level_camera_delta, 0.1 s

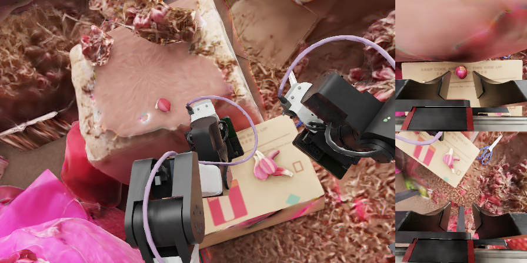R 26 733 262, -39 86 32, 63 -1 77, 57. L -239 909 371, -18 67 72, 97 1 24, 61. Camera 1114, -28 87 40, 95 31 0

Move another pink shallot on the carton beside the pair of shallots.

R500500500500500500501 L497502513504495500501
